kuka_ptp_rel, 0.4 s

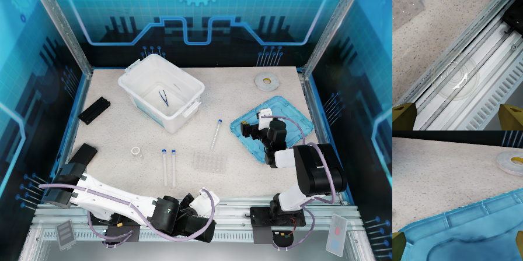R joints 4 90 21 46 -7 -5, 382 -253 86, 90 20 -38, 23 -97 3, 93. L joints -104 83 58 -45 -26 -52, -6 -19 131, 35 -43 -83, -74 -67 3, 68. Camera -169 0 953, 50 0 -87, 0 -100 0

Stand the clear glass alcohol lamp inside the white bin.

L: PTP_REL {A1 0.11, A2 0.06, A3 -0.11, A4 0.16, A5 -0.03, A6 0.33}
L: GRIP(69.5)
